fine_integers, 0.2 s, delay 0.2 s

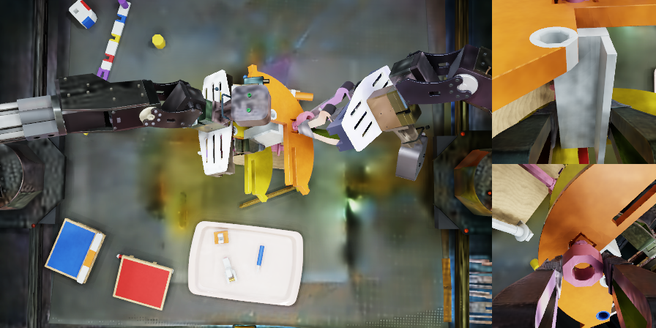R 83 -91 249, -16 63 -76, -62 54 57, 28. L 68 -17 178, -11 -68 -72, -98 -3 18, 27. Camera -6 -4 846, 4 1 -100, 1 -100 -1
8301,-9139,24903,-10304,26813,10492,2771,6835,-1705,17793,18185,-16405,5256,2706

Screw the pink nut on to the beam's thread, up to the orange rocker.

8374,-9162,24659,-10304,26776,10506,0,6834,-1703,17786,18176,-16409,5260,0
